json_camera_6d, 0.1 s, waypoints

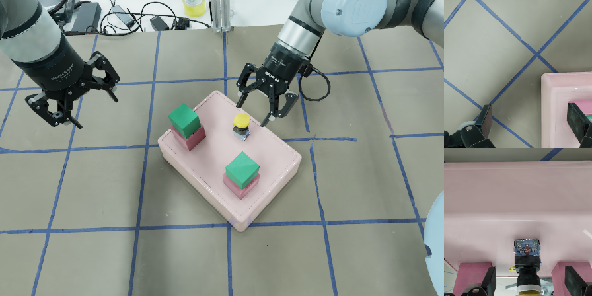R 70 -79 617, -44 75 49, 72 62 -31, 75. L -248 -72 506, 4 41 91, 71 -66 26, 80. Camera 692, -5 -41 -91
{"right": {"position": [0.070, -0.079, 0.617], "rotation": [0.540, -0.217, 0.813, 0.719, 0.621, -0.312], "gripper": 0.075}, "left": {"position": [-0.248, -0.072, 0.506], "rotation": [-0.705, -0.633, 0.319, 0.708, -0.656, 0.263], "gripper": 0.080}}

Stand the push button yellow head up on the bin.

{"right": {"position": [0.105, -0.135, 0.582], "rotation": [0.543, -0.219, 0.811, 0.718, 0.622, -0.312], "gripper": 0.075}, "left": {"position": [-0.248, -0.072, 0.506], "rotation": [-0.705, -0.634, 0.316, 0.708, -0.656, 0.262], "gripper": 0.080}}
